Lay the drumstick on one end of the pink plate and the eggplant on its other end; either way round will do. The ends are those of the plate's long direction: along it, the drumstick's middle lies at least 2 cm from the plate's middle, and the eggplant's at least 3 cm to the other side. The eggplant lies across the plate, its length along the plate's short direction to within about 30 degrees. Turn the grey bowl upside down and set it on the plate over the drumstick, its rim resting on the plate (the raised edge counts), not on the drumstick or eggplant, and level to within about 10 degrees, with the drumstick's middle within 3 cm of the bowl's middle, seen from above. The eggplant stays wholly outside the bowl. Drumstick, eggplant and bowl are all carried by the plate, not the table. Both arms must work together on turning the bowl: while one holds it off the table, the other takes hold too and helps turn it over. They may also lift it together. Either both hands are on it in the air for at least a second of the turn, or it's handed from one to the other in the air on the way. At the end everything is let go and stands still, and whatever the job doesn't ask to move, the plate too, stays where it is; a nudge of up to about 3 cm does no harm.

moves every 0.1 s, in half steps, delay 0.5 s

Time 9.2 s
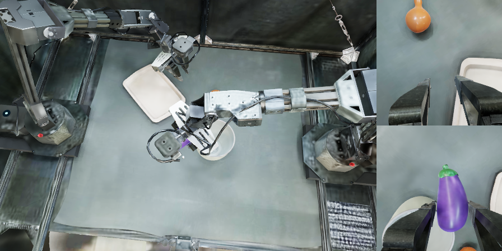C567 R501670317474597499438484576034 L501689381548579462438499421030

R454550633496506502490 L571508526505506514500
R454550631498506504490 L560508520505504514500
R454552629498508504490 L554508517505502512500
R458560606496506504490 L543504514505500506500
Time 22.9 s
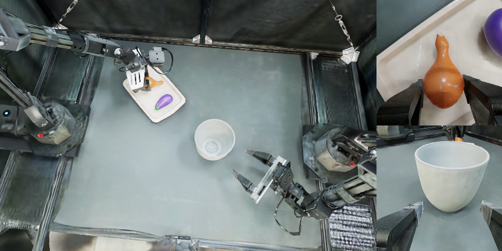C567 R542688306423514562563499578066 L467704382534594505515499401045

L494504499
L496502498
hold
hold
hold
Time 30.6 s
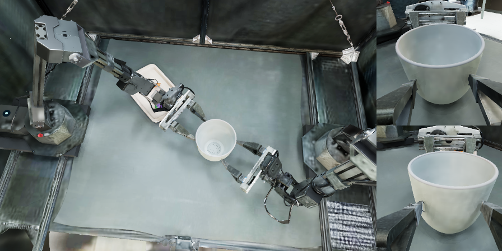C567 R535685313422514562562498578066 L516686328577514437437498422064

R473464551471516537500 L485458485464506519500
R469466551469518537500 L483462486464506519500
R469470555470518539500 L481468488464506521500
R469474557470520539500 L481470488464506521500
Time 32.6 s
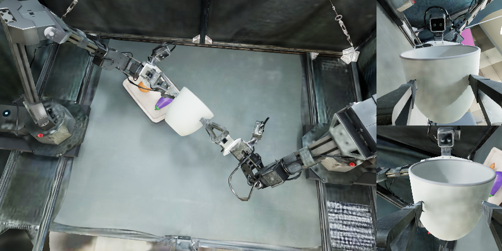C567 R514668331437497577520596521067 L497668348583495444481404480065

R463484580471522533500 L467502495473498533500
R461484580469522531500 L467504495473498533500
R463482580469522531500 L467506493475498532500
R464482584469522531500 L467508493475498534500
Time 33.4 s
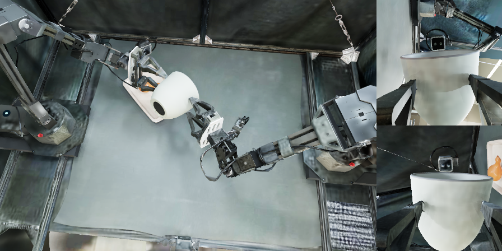C567 R503667344453507588485597483067 L486667360590507457516403519066

R466478588467518529500 L476506500479502536500
R466476586469516529500 L478506502479502536500
R468476585469514529500 L480508500481502536500
R468474583467514529500 L482508500481504536500
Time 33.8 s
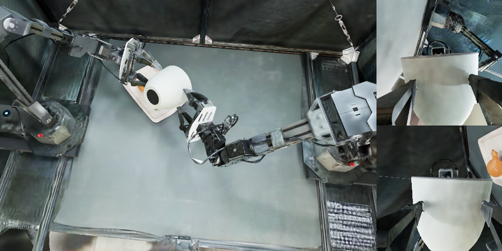C567 R497668350459519589468588466067 L480668366591518462533413537065

R468472583466512527500 L484508500479504536500
R468470583467512529500 L486508499479504536500
R470468585467512529500 L486512497481506536500
R470468585467512529500 L490514497481506536500
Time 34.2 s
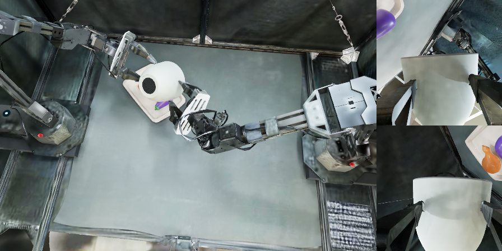C567 R493669357462534586454574451067 L474669372588532464547430553065

R472466585467510529500 L492516497479506536500
R474464585467510531500 L495518494475508536500
R476466587467510531500 L497518494475510536500
R476464589467510531500 L497516492475510536500
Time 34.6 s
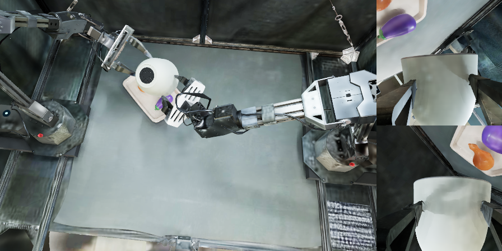C567 R488672362461549578443554438067 L469670378581546463558450565065

R478468586473508529500 L501516490477510532500
R482466586478508526500 L503514486480510526500
R486464582486508523500 L508512483484510518500
R489462577494508521500 L512510477489510511500
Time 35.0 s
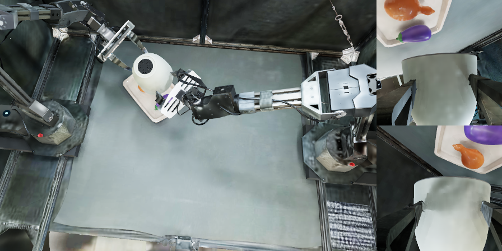C567 R484674367457562566435530430067 L466673383570558458565473571066

R491462575500508516500 L516510474491510507500
R493462575501508514500 L517512472492510505500
R493460575501508516500 L518512474492510503500
R493462575501508516500 L517512472492510503500
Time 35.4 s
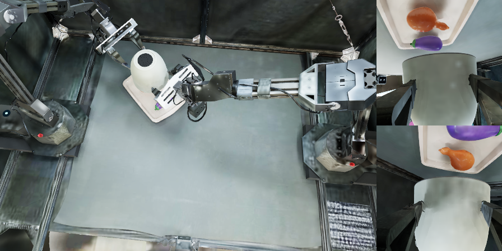C567 R481677370452570554432510427067 L462676387558565452568493573066

R495454575505506514500 L517504472494508503500
R497450573505506514500 L519500470494508501500
R499448570507506513500 L521496468494508499500
R499446570507508513500 L523496468494510499500
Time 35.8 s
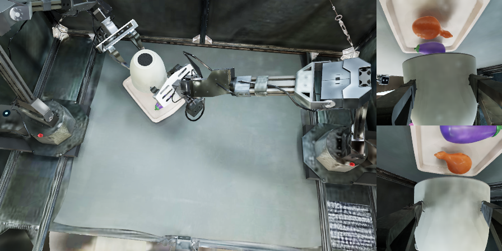C567 R479680372451571550431504427067 L461679388555567450569498573066

R499446570507508513500 L523496468494508499500
R498446568507506513500 L523496468496508498500
R498444568507506513500 L523496466496508498500
R498446568507506513500 L523498466494508499500
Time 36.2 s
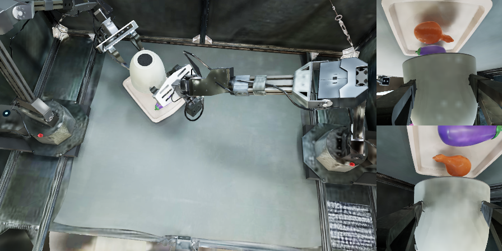C567 R479681372450572549431502427067 L461680389554567449569500573066

R497452571507508513500 L521504468494508499500
R495456573507508513500 L519512470496508498500
R495470573507506513500 L517526468494508499500
R495480571507506513500 L515536466494508499500
R496492567507506513500 L517546464494508499500
R502502564507506511500 L518550460494508499500
R504498564507506511500 L520542458494508501500
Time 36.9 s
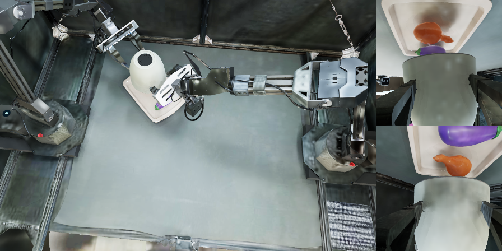C567 R479681372451572549431502427067 L461681389554567449569500573066

R504492564507506511500 L520536458492508501500
R504490564507506511500 L520534458492508499500
R504486564507506509500 L520532458492508499500
R504482564505506510500 L520524458494508501500
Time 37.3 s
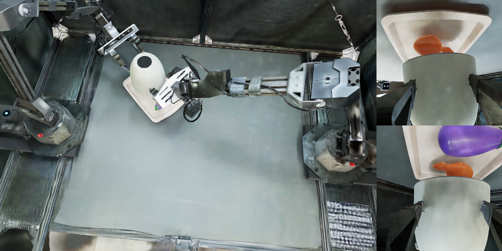C567 R478687373450571549431502428067 L460687390554568449569499572066

R504474564505506510500 L520516458492508501500
R504472564505508510500 L520516458492508501500
R504474562505508510500 L520518456492508499500
R502474564505508510500 L520518458494508499500
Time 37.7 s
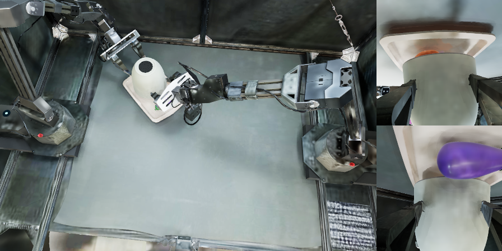C567 R478693373449570550431502427067 L460693390554567450569499573066

R502472562505508510500 L518514456492510499500
R502468560505508510500 L520512456492508501500
R504464562505508510500 L518508456492508501500
R504464562505506510500 L520504456492508501500
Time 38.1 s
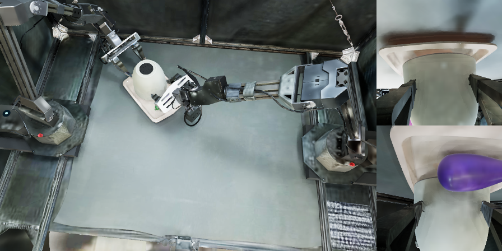C567 R478696374449570550431502427067 L460696390554568450569499573066

R504464562505508510500 L520504456492508501500
R504462562505508510500 L520504456492508501500
R502460562505508510500 L520504454492508501500
R504464562505508508500 L520504458492508501500
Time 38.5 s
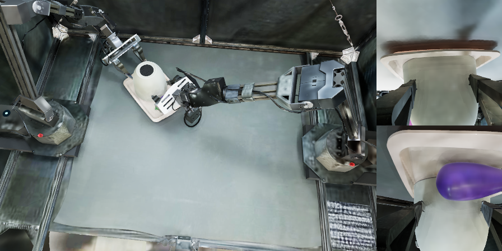C567 R478698374449570550431502427067 L460698390554567450569499573066

R504462562505508508500 L520504456492508501500
R502460560505506510500 L520504458492508501500
R502460560505506510500 L520504454492508501500
R504470544502504504500 L513502469496504498500
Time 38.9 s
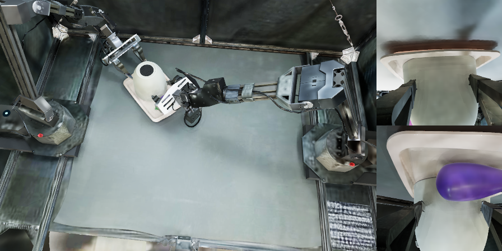C567 R478698374449570550431502427067 L460698390554568450569499573066

R507482528500502500500 L506502483502500498500
R509482511 L498496498
R511484493 L487488515
R515464489 L482474518
R509438485503500506500 L480462522
R506404479503498508500 L473444531
R505390469503496510500 L471430535
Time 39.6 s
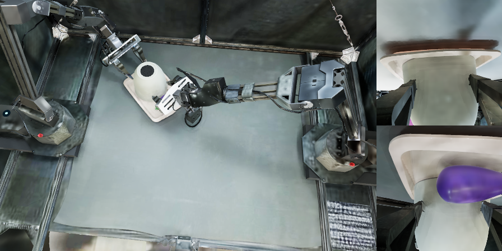C567 R479699373450571549432503427067 L460698390555567450568498573066

R511386465503496510500 L466422539
R512388461501496510500 L466422541
R509402467501496508500 L471436535
R506418473501496508500 L475448528
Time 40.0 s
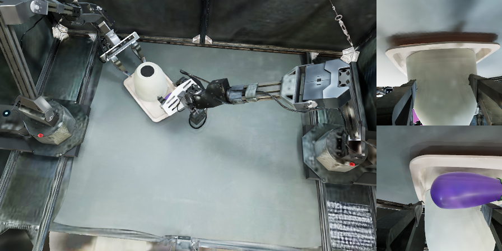C567 R484699373453572551429504429067 L458694391554566448571499571065

R498440482501498508500 L484470520
R491454487503496508500 L489484515
R489462491503496508500 L495490511
R487462491503496508500 L495492511
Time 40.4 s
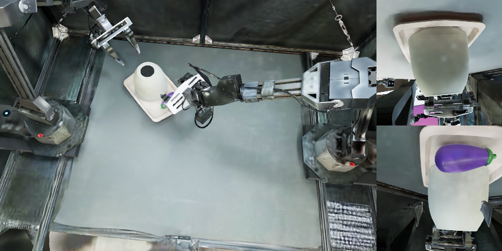C567 R488686368452572551430503429067 L454682396554566448571498571065

R487462491503496508500 L495492511
R487462491503496508500 L497494508
R487470493503496506500 L499496506
R490478499 L498500502
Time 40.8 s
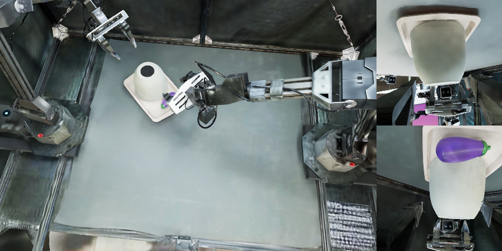C567 R490682367453572551430503429067 L452678398554566447571498571065

R494488499
R496490502
R496494500
R496496500
